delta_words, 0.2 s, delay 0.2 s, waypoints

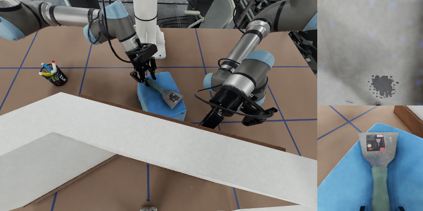R -13 540 377, 41 84 -35, -63 -1 -77, 51. L 117 362 64, -65 21 -73, -14 -98 -16, 1. Camera 703, 5 91 42, 100 -5 0

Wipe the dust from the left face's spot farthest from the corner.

R up 7 tipaway 0 close 1 L right 31 up 2 near 9 tipaway 0 open 1
